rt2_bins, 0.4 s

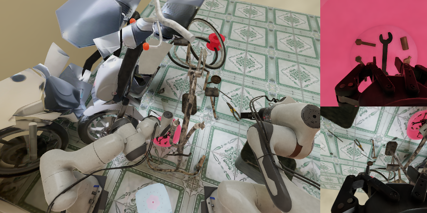R 351 -446 686, 49 0 -87, -2 100 -1, 88. L 494 -26 41, -1 6 -100, 97 24 1, 49. Camera -92 -25 1395, 54 3 -84, 9 -100 2

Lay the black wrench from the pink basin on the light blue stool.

0 128 128 128 128 128 128 0 128 128 121 128 128 128 112
